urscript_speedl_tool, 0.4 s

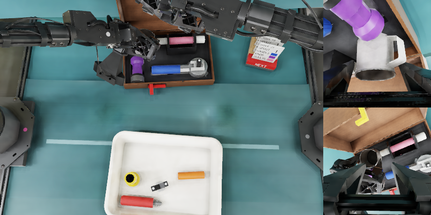R 6 562 406, -9 87 49, 90 29 -34, 41. L -74 733 431, 25 87 43, -86 0 51, 69. Camera 792, -2 95 30, 100 2 0

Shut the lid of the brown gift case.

speedl(in_tool([0.163, -0.048, 0.060, -0.07, 0.50, -0.94]), a=5) # right
rq_move(99) # right
speedl(in_tool([-0.027, -0.007, -0.120, 0.08, -0.13, -0.02]), a=5) # left
rq_move(3) # left
